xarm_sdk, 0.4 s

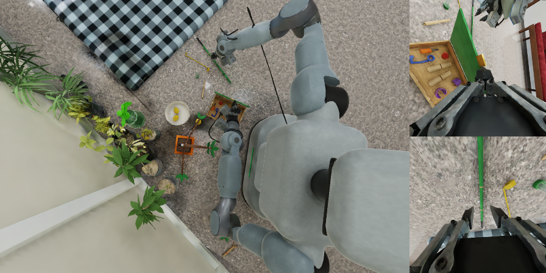R 321 -630 64, 23 -23 -94, 72 70 0, 39. L 168 -322 196, -4 -79 -61, -48 -52 71, 0. Camera 286 -44 1251, 2 -6 -100, -99 -15 -1
right.set_servo_cartesian([321.5, -629.9, 63.9, 179.9, 19.2, 134.1])
right.set_gripper_position(328)
left.set_servo_cartesian([167.9, -321.7, 195.9, 130.6, -20.9, -20.1])
left.set_gripper_position(0)

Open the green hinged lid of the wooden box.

right.set_servo_cartesian([321.5, -629.8, 63.8, 180.0, 19.2, 134.1])
right.set_gripper_position(335)
left.set_servo_cartesian([161.0, -367.6, 194.0, 124.3, -10.0, -11.4])
